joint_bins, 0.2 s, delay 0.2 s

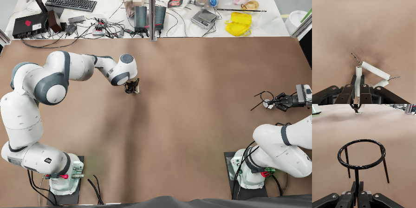R joints -52 22 -3 -129 41 100 -157, 339 -721 101, 18 82 -54, 97 -24 -4, 6. L joints -18 32 -21 -114 20 144 -110, 479 152 39, 2 0 -100, 85 -53 2, 10. Camera -146 28 1152, 42 -2 -91, -3 -100 1

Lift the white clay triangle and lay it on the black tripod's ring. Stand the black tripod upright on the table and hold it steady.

128 127 128 127 128 128 128 0 127 127 128 129 128 126 128 0
